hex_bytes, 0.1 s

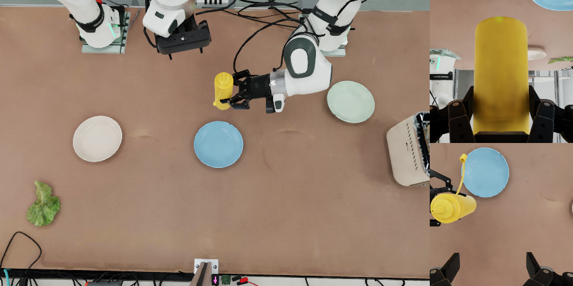R -87 667 498, 1 100 1, -97 2 -23, 88. L 26 847 469, -90 43 7, -7 2 -100, 62. Camera 1058, 0 95 32, 100 0 0

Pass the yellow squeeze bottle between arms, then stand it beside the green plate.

7BD87D7F680080080000084E8017537D28017E8C29
